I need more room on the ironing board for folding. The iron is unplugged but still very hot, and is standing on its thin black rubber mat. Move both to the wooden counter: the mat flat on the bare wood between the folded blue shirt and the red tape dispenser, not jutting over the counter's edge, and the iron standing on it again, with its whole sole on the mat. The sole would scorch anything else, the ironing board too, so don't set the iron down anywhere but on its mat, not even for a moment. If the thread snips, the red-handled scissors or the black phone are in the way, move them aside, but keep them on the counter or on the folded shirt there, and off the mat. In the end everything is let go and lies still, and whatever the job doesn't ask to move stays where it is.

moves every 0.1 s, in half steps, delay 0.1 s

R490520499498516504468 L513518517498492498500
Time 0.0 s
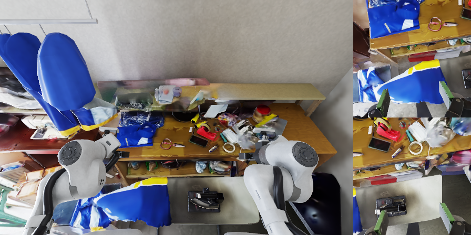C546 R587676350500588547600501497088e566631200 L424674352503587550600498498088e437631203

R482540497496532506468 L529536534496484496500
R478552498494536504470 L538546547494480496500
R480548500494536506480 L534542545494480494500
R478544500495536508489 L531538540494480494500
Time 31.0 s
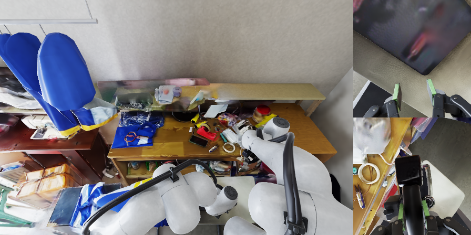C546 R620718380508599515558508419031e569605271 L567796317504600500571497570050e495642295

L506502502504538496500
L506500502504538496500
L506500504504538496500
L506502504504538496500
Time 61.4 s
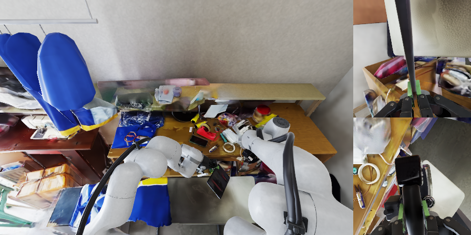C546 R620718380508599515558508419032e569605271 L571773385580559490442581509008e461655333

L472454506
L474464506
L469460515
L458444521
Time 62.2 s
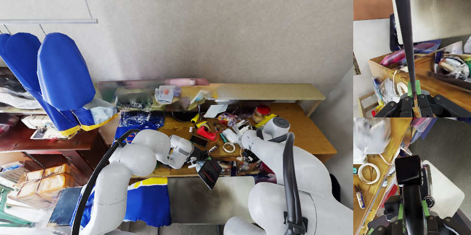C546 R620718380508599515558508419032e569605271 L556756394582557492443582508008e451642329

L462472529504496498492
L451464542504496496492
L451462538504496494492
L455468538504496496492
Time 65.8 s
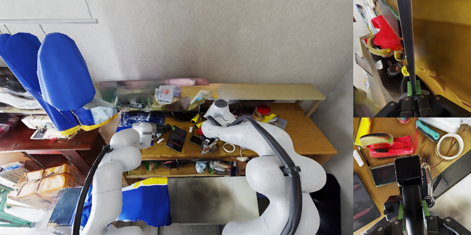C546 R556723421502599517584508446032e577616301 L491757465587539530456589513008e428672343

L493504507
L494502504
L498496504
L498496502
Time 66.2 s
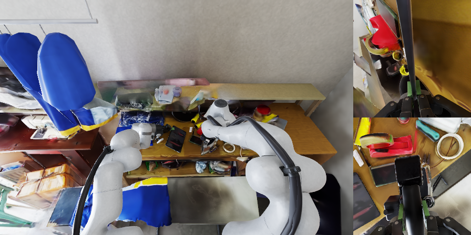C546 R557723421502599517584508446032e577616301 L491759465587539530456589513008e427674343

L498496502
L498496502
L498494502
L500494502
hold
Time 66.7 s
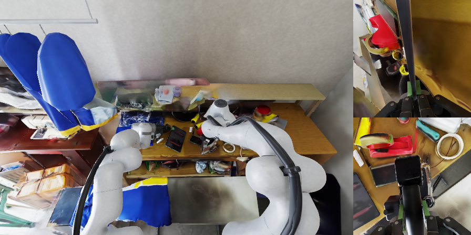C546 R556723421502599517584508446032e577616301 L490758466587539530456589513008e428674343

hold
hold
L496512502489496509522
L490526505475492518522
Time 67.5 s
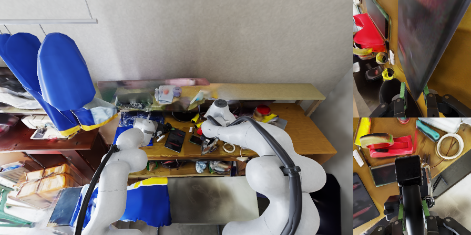C546 R556723421502599517584508446032e577616301 L488765467576560523441580488029e435674343

R473502508500494500490 L468514497482496530500
R445506518500488500490 L457504489489500535500
R426506524500486500490 L459470487492500527500
R432506522498488500490 L477442490495500516500
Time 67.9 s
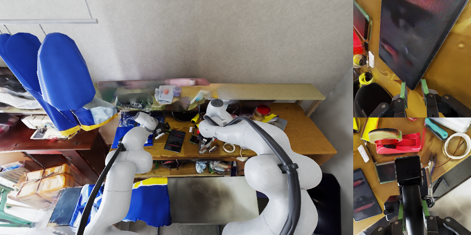C546 R546724424500599517588508453032e577618304 L481765465562577517426564480029e442672342

R447502518498488498490 L481434489499498508500
R449504518500488498490 L479438486
R461504513500492500490 L485456487e511464487
R455506514500492500490 L482468471e515458483
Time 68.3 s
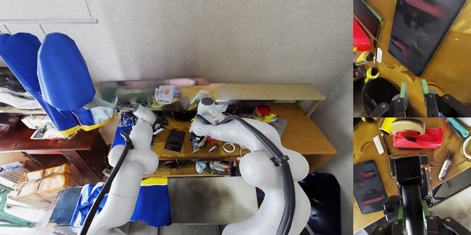C546 R535725428499599517591508460032e575622310 L477751463559579517424561479029e449661339

R449506518500490500490 L479478458
R434508527500490500490 L469476442
R434512529498492500490 L465480439
R446516530498494498490 L467492438
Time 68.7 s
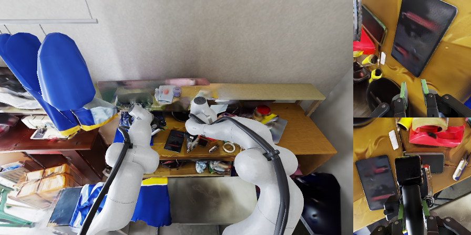C546 R523727433498599517594508466032e572627316 L472746454559579516424561479029e451649333

R449516534500494498490 L469490438
R447518534 L469486438
R445520535500496500490 L469486436
R449522538 L469488438
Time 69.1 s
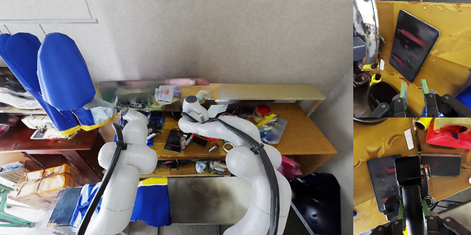C546 R512730440497599517595508469032e567636325 L466743441559579517424561479029e450638326

R451524542 L469488438e501458464
R451526542 L467488438e499458462
R449526540 L471488436
R470516522 L483492461
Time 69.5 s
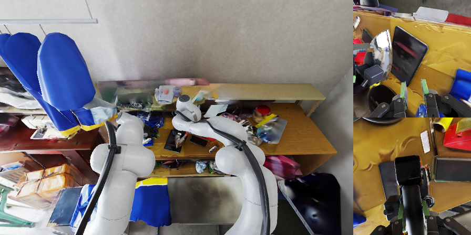C546 R502736448497599517595508469032e560647331 L460740429559579517424561479029e449630320

R476512520 L481494467
R476510520 L483496467
R466516525 L479492460
R471516514 L486492473
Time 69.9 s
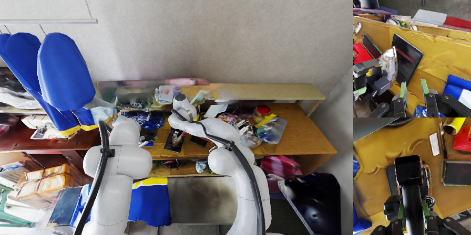C546 R497738453497599517595508469032e555656335 L456738423559579517424561479029e448625315

R492506503 L490500481
R504496498 L490502481
R500496496 L488498479
R493502493 L490494481
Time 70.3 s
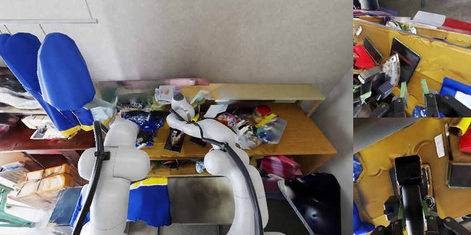C546 R497739454497599517595508469032e552660336 L454737419559579517424561479029e446622312

R491502493 L493498483
L493500485
L491498485
L491498485
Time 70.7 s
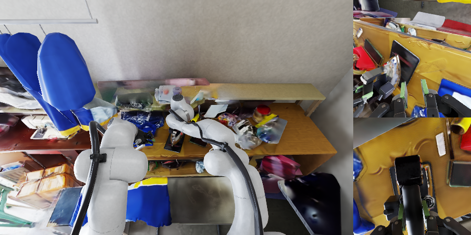C546 R496739454497599517595508470032e552660336 L453737417559579517424561479029e445621310

L495500490
L498502494
L498504498
L498504498
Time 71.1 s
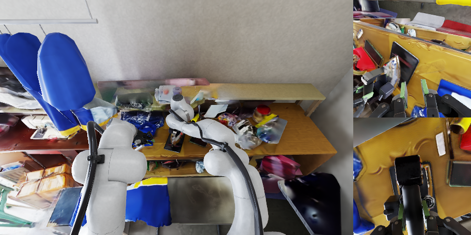C546 R496739454497599517595508470032e552659335 L453737416559579517424561479029e445620309

L498504498
L498504498
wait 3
R494514498500496500490
R490524497
R488528497500496500490
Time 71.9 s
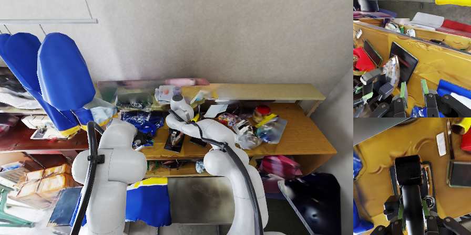C546 R495741453497599516596507472032e552660336 L453737415559579517424561479029e445620309

R492522499
R496512500
R496512500500498500490
R496514500
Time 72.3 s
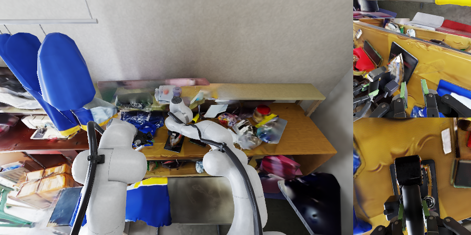C546 R494744453497599516596507473032e551662336 L453737415559579517424561479029e445620309

R496516502
R498514504
R500510502
R500506502
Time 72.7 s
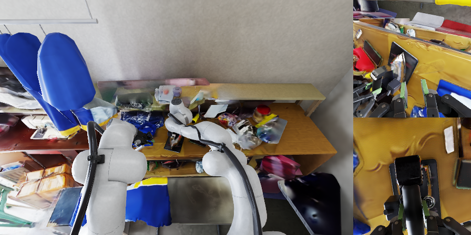C546 R493747453497599516596507474032e551663336 L453737415559579517424561479029e445620309

R500504502
R500504502
R500504502
R500504502
R500504502
R500504502
R500504502
R500504502
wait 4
R500504502500500500524
R500504502500500500524
R500504502500500500524
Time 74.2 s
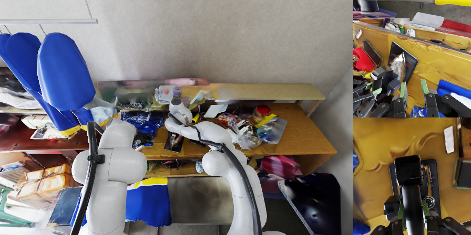C546 R493745454497598518596508474039e551663336 L453737415559579517424561479029e445620309

R499514490498500498516
R499514492498500500507
R502504498
R504500498
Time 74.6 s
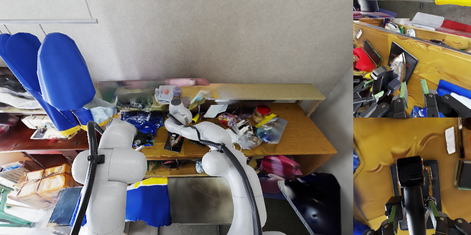C546 R493747453497599516596508473055e551663336 L453737415559579517424561479029e445620309

hold
hold
hold
hold
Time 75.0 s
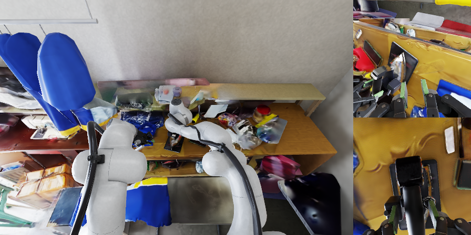C546 R493747453497599516596507473055e551662336 L453737415559579517424561479029e445620309

hold
R502476496
R501450492
R501424482
R502422476
R504420474
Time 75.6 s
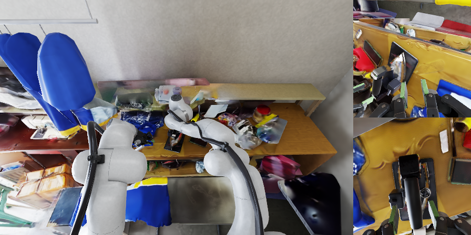C546 R493733450497599516596507474055e552654333 L453737415559579517424561479029e445620309

R506414471
R503448482
R499488492
R496516502
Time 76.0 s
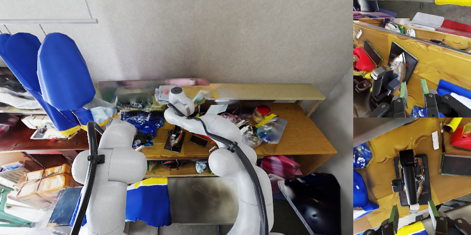C546 R494722446497599516596507473055e554646330 L453737415559579517424561479029e445620309

R498506506
R500494504
hold
hold
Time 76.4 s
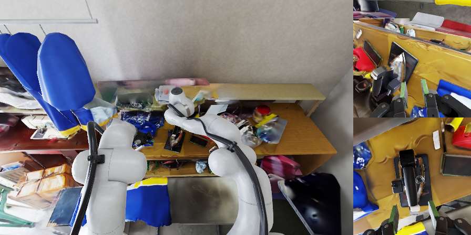C546 R494722446497599516596507473055e554647330 L453737415559579517424561479029e445620309

hold
hold
hold
hold
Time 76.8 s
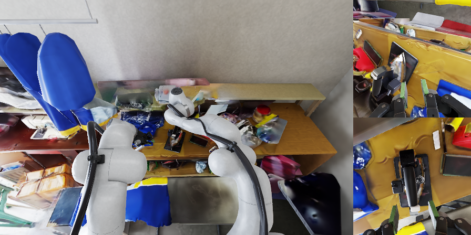C546 R494722447497599516596507473055e554647330 L453737415559579517424561479029e445620309

hold
hold
hold
hold
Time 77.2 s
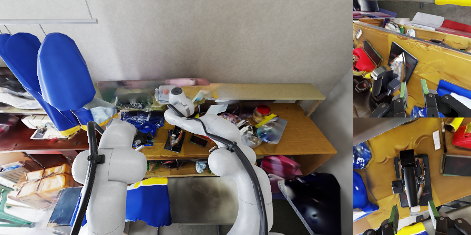C546 R494722447497599516596507473055e554647330 L453737415559579517424561479029e445620309

hold
hold
hold
hold
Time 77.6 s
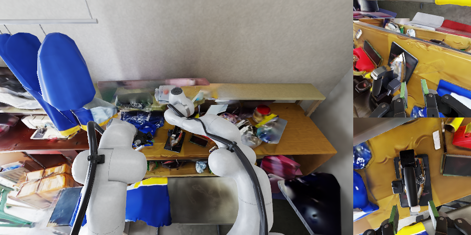C546 R494722447497599516596507473055e554647330 L453737415559579517424561479029e445620309

done
